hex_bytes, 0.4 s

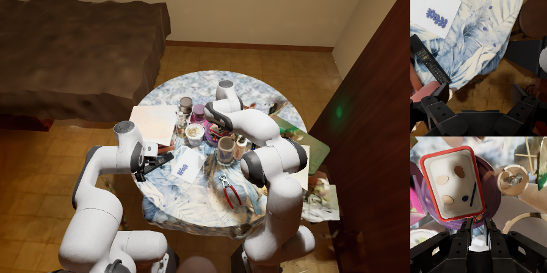R 94 1058 778, -1 100 -1, 67 0 -74, 17. L -277 953 445, 0 100 -4, 3 -4 -100, 85. Camera 1250, 0 83 56, 100 0 0

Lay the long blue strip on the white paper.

8137C48C28067FD7B8CD6800800800800800800002
